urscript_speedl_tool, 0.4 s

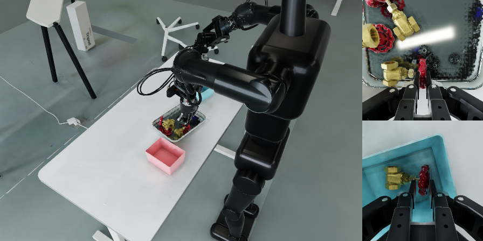R 63 904 1210, -19 98 -6, -42 -2 91, 22. L 8 907 897, -6 99 11, 68 -4 73, 11. Camera 956, -1 70 71, 100 2 0

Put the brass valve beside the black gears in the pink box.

speedl(in_tool([0.045, -0.023, -0.149, -0.01, 0.01, 0.02]), a=5) # right
rq_move(116) # right
speedl(in_tool([-0.008, -0.045, -0.160, -0.02, -0.02, 0.18]), a=5) # left
rq_move(255) # left
